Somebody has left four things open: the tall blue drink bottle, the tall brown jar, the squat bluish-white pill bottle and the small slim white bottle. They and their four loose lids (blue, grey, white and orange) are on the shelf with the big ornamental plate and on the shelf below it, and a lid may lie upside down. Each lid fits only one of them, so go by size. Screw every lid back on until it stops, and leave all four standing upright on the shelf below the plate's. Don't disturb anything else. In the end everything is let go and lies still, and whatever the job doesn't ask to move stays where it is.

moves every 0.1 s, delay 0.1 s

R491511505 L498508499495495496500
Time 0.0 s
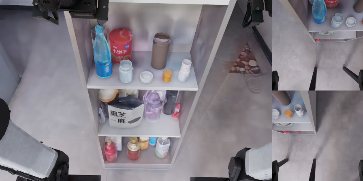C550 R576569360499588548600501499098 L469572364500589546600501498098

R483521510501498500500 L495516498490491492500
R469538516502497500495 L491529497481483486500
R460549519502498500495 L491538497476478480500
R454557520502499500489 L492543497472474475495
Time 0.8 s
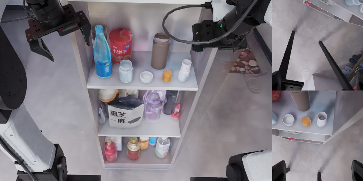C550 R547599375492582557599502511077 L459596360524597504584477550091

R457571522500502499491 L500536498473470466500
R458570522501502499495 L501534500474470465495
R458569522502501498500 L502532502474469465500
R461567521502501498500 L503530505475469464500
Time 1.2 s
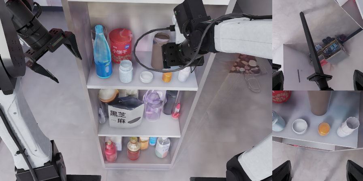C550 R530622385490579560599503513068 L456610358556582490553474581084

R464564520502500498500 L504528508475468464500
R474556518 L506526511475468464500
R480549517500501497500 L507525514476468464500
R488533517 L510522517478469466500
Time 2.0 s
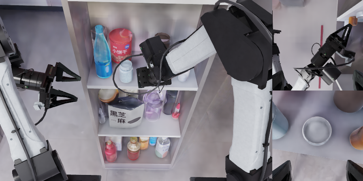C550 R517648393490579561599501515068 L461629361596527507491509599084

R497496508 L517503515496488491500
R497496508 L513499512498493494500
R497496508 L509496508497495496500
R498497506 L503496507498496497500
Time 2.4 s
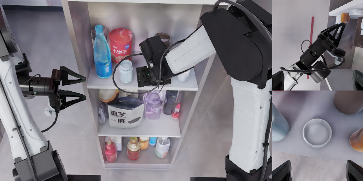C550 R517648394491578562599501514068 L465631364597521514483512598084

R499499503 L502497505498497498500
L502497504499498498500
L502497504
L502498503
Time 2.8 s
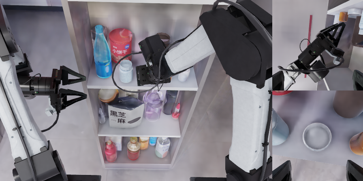C550 R517648395491577563599500514068 L465631365597520516482513597084

L501499502
hold
hold
hold
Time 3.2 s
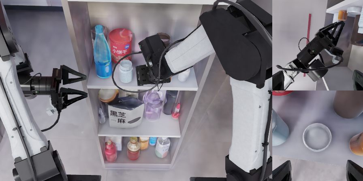C550 R517647395491577563599500514068 L466630365597519516481514597084

hold
R498507506
R497514513
R497521517
R500524518
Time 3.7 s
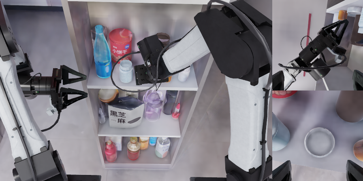C550 R515651399491577563599500515068 L466630365597519516481514597084

R500524518
R501523519
R503519517
R505516514
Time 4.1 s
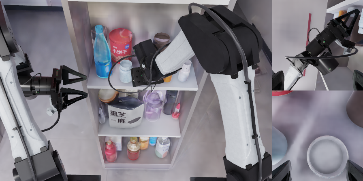C550 R512658405491576564599499515068 L466630365597519516481514597084

R506511507
R505506504
R505503502
R505503501498500502500
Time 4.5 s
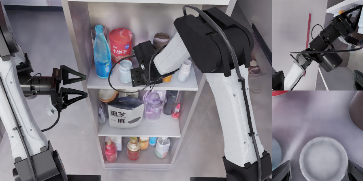C550 R512661406491577564599498515068 L465630365597519516481514597084

R505503501498500502500
R506503501
R505503501498501502469
R503502499499500501469
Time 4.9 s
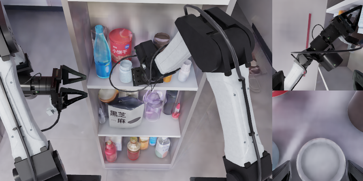C550 R513661407490577563599500515051 L465630365597519516481514597084

R501502498499500501486
R501502498499500500487
R501502498499501500487
R501502498499501500487
R501502498
R501502498
R501502498
R501502499
R501489497499501502490
R500476495499501503490
R497465485500502515490
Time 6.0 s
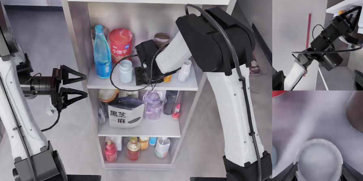C550 R514661406491579561599500514050 L465630365597519516481514597084

R493455478502503527490
R483451470502504540490
R473452465501504548490
R460461459496502551490
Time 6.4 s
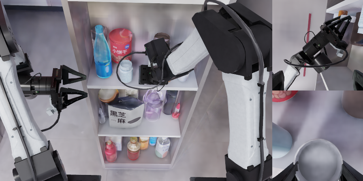C550 R513650398470571563595531510050 L465630365597519516481514597084

R452470454491500552490
R444473454488498551490
R440472452486496550490
R439473453484494547490
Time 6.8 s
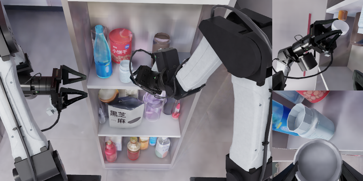C550 R499642387438550561566575506050 L465630365597519516481514597084

R445480454481493542490
R457491459479493534490
R464493463480494528490
R473493471484495521490
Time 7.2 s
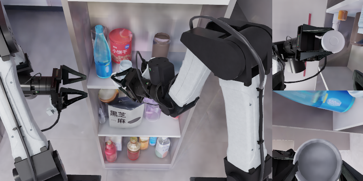C550 R484635376419528551531595497050 L465630365597519516481514597084

R479493477488496516490
R487496484492497510490
R492498488495498506490
R495498490498498503490
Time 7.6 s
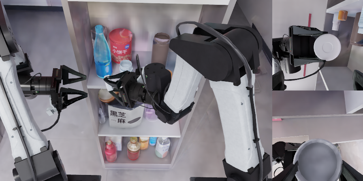C550 R480634372415523548519597487050 L465630365597519516481514597084

R496498490499497502490
R496498490
R496498490
R496498493
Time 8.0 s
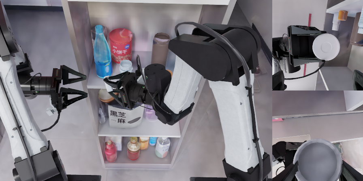C550 R480634371414522546518597486050 L465630365597519516481514597084

R497498495
R499497498
R500498499
R500497500
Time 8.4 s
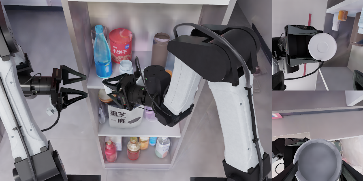C550 R479635370413522545518597486050 L465630365597519516481514597084

R500497501
R500497501
R499497501
R499497501
R500497501
R500498501
R500498501
R500498501
R500498501
R500498501
R500498501
R500498501
R500498501
R500498501
R500498501 L508502503
R499498501 L516505505
R499498501 L522506507
L524503506496497498500
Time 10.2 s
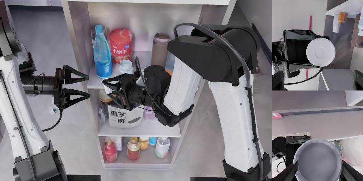C550 R479634370413522545518597487050 L469634367597522514484509598084

L523500504494496497500
L522495503494495496500
L520489503495495496500
L519487503495496496500
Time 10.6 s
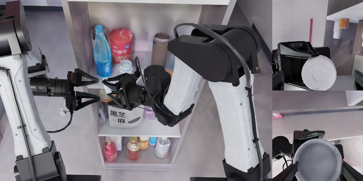C550 R479634370413522545518597487050 L476638368596523514483510598084

L517486502495496496500
L516487501495496496500
L514487500495497495500
L512486499494497495500
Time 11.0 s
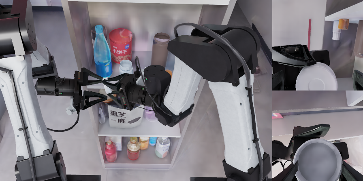C550 R479634370413522545518597487050 L480638370596524515482511598084

L508487499496497495500
L505486498497498496500
L503486498498498496500
L503486498500499496500
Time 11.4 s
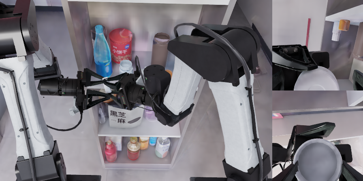C550 R479634370413522545518598487050 L481639370596523515481515597084

L503486498501499497460
L503487499502499497460
L502489500502499497474
R501502499 L502492499501499497486
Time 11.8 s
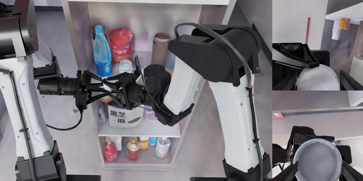C550 R479633370413521545517598488050 L482637370596523516480515597051

R501503499 L502493499501499497486
R501503499 L502493499501499497486
R501503499 L502493499
R501503499 L502493499
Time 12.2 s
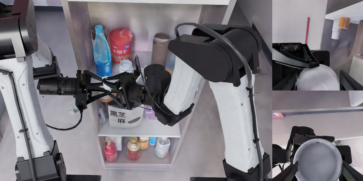C550 R479633370413521545517598488050 L482637370596523516480515597051

R501504499 L502494499
R501504499 L502494499
R501504499 L502494499
R501504499 L502494499
R501504499 L502494499
R501504499 L502494499
R501504499 L502494499
R501504499 L502494499
R501504499 L502495499
R501504499 L502495499
R501505499499501499528 L502495499
R501505499499501499528 L502495499
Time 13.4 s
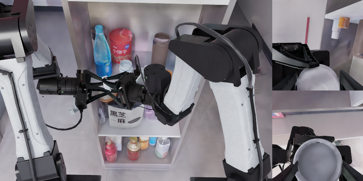C550 R479633370413521545517598488060 L482636370596521517479515597051

R501504499499501499518 L502497499
R501504499
R501504500 L499503500
R501504500 L499503500
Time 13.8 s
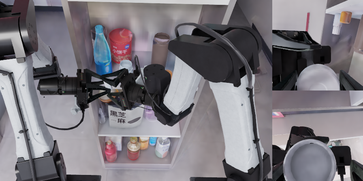C550 R478633370413521545518598488077 L483634369597518517480515597051

R501504500 L499503500
R501504499 L499503500
R513501493 L499503500
R525499487 L499503500
R536495484504504492500 L499502500
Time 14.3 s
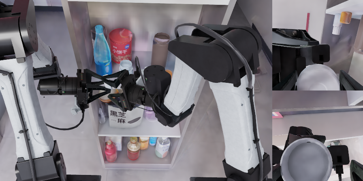C550 R481634367414523545519597487077 L483635369597520517480515597051

R542491487509509486500 L499499502
R539492496517514477500 L497495499505503505490
R536494506523518471500 L496491496509506510490
R530502515527521465500 L494486494519512518490
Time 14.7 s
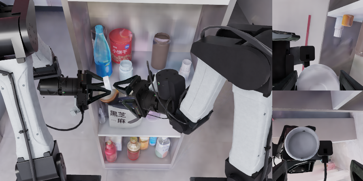C550 R493634363424534556537593492077 L483634367596522514482517597051

R524506518530522462500 L491483495528517525490
R519514525531522460500 L488483492533523529490
R516520530531523459500 L487485490535527532490
R510526535529525458505 L487489489536531532490
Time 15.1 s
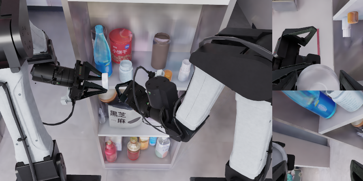C550 R495637367448536578567574511077 L480626363590543506498489599051

R506525535529525457505 L486491489535533532490
R504523532526528457500 L484492490534535531490
R505523529523531457500 L483492491533536531490
R505519524520532460500 L482491492533537531490
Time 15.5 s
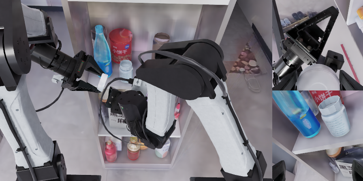C550 R490647377479524595592539510082 L478621359573568497536464586051

R508517521518532463500 L481491493532538530490
R512514520513528469500 L481491495530536529490
R515514521508524473500 L481492497527534527490
R516510521504517480500 L482493498523529524490
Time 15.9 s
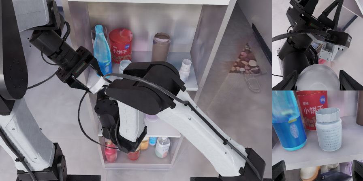C550 R487651384509507599599511490082 L474618355551586499572457554051

R515507521501511486500 L483493500519525521490
R515505516499507491500 L486495501515520517490
R513504511500505495500 L488497501511516514490
R509506506499503497500 L491499501506511511490
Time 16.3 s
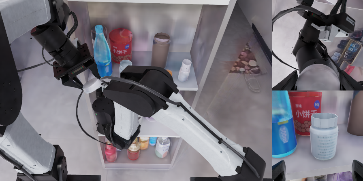C550 R489651388517503599599502483082 L471615355538593505588463531051

R507507504 L493501501503507508490
R507506504 L494502502502504506490
R507506504 L495501502501503504490
R506506504 L496501502501503504490
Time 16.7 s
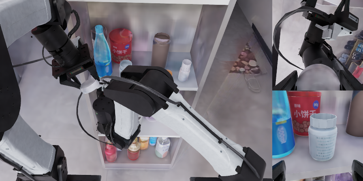C550 R490651389517503598598501483082 L470615355534594505590466527051

R505505503 L497501502501503503490
R502502501 L497500502501502503490
L498500502
hold
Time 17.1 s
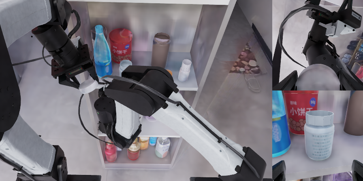C550 R491653389519504598598500481082 L469616355532595505591468525051

hold
L501499502
L501499502
hold
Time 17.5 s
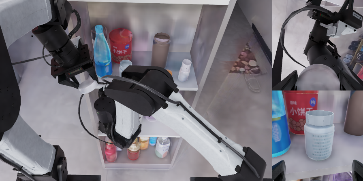C550 R491653389519504598598500481082 L469615355531595506592469524051

hold
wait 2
R502500510 L502500499
R505500520 L504499498500501500490
R508501530 L505498498
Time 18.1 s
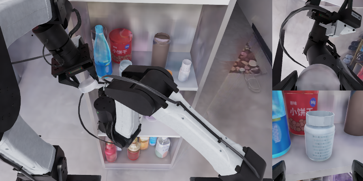C550 R491652392521503598598500479082 L470615355531595506592468523051

R509504533 L505498498500501501490
R505505533500497499500 L505497498
R502504532500495499500 L504497497501500502490
R500504527499495499500 L504497497
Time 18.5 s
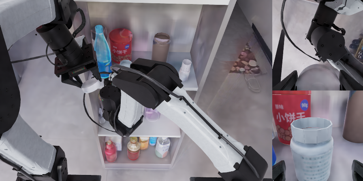C550 R496653403524503597597501476082 L472615354531595505593469521051

R498503523499495499500 L503497497501500502490
R496502514500495500500 L503496497
R494502506500495500500 L503495497502500501490
R495503502499496499500 L503494497502500501490
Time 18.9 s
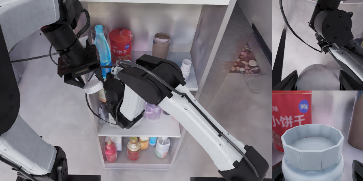C550 R496653409522503597597501478082 L474615354529596504594471519051

R495503501500496499500 L503493497502500501490
R495503501500497499460 L503493498503500502490
R496502501500497500460 L503493498503500502490
R497501501500498500474 L503493498503500501490
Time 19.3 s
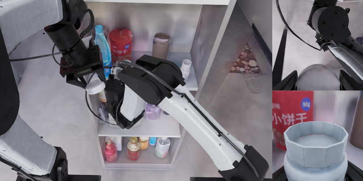C550 R496654409521504598598500479051 L475615353528596504595472517051

R498500500500498500484 L503493498503500501490
R499500500500499500484 L503493498503500501490
R499500500500499500484 L503492498503500501490
L503492497503500501490
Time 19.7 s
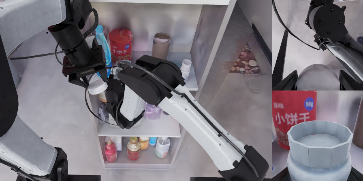C550 R495654409519504598598500481051 L477614353527596504595473515051

L503492497503500502490
R501488500500498500490 L504493497504500502490
R501475500500495500490 L503493498504500502490
R500461501500483500490 L503493498504500501490
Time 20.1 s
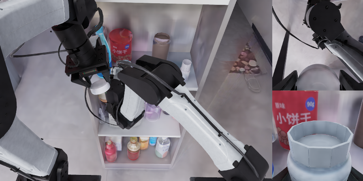C550 R495654408517505598599499483051 L479613352525597505596474511051

R497447505501473501490 L504493498504500502490
R492438506503464503490 L505492497504500502490
R487436504504458505490 L506492497504500502490
R483445495503454504490 L507491497505501502490
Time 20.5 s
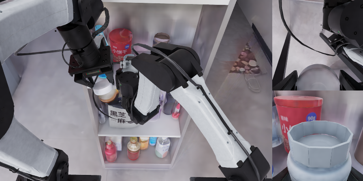C550 R499643410490507599599499510051 L481612351524597505597476508051

R480453487503452503490 L507491497505501503490
R480459477503450503490 L511489495507503504490
R480460470503450503490 L515488494508503505490
R483463460504449503490 L526485489513506507490
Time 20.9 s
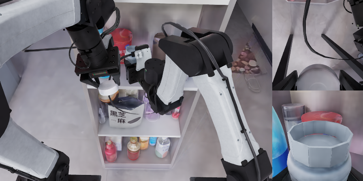C550 R499635407449509586586502551051 L486610349521598508598479500051

R486466452504449503490 L535483487517508510490
R491473440504449502490 L540485490520507510490
R495476431504450502490 L539488497522504510490
R500479420504451502490 L530495507519500509490
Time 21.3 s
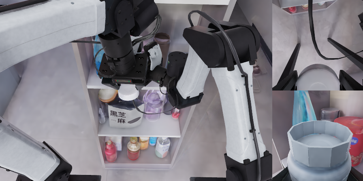C550 R500631395417508555555506583051 L502606343514597521597490480051

R505482414504453502490 L524501515515497508490
R508485414504457502490 L512506523510495506490
R511488417505462502490 L506506524507496503490
R510488430506469502490 L500503518505496502490
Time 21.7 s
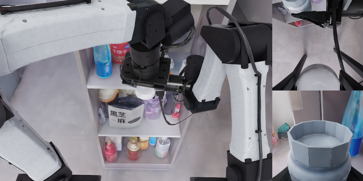C550 R504631371402506517518508598051 L510608347508595531598499478051

R509489444506476502490 L498500511503497501490
R507489459507482502490 L496499509503497501490
R506489468507487502490 L497499508502498501490
R504488479509491503490 L496499508502498501490
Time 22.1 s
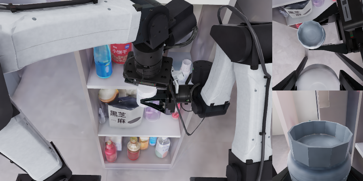C550 R507631357400505498498512599051 L510608349507594532598500479051

R502487487509495503490 L497500507
R501489492506497502490 L497500506
R501494493 L498500504
R501495494 L499501502
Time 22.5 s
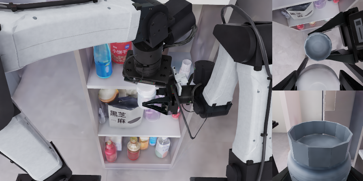C550 R508629355400503494494502600051 L509608350506594534598501481051

R501495495
R501495497
R500495499
R500497499
